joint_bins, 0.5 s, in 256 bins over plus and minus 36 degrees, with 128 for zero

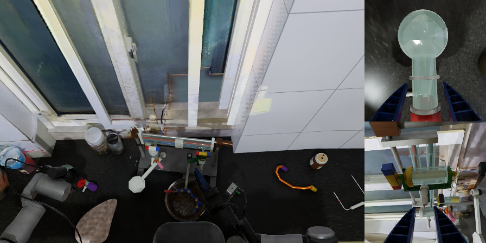R joints -30 -60 81 -131 -107 -60 -70, 374 -63 241, 90 44 1, 0 4 -100, 26. L joints -19 79 -30 -93 69 53 8, 405 453 63, 35 4 -93, 84 -45 30, 51. Camera 45 -24 1316, 45 1 -89, -1 -100 -2

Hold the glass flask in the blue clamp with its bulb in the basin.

128 128 128 128 128 128 128 68 124 124 125 133 126 130 131 29
